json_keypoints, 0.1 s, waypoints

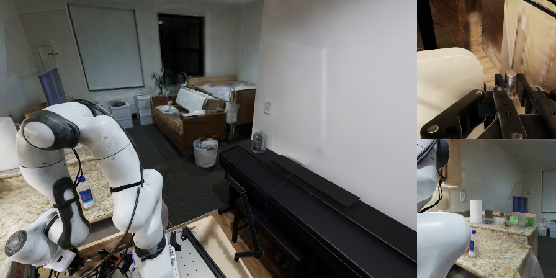R 168 280 -81, 32 -26 -91, 94 0 33, 20. Camera -576 45 757, 80 -43 -41, -47 -88 0
{"arm": {"points": [129.0, 311.5, 28.7, 148.7, 280.3, -87.2, 186.4, 280.1, -73.8]}}

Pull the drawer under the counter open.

{"arm": {"points": [126.2, 310.9, 28.9, 142.2, 279.5, -88.2, 186.4, 279.3, -72.7]}}
